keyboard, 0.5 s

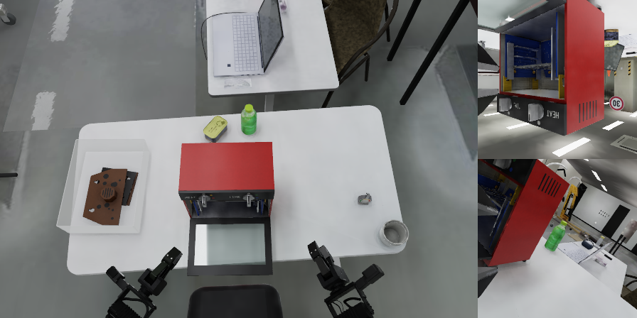R 206 1151 282, -33 23 91, 56 83 0, 55. L -212 1140 263, 60 -1 80, 0 -100 -1, 19. Camera 1329, -2 89 45, 100 2 0

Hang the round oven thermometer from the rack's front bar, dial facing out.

R> d35 f8 w13 i1 e6 l13 L> a14 r3 s13 e2
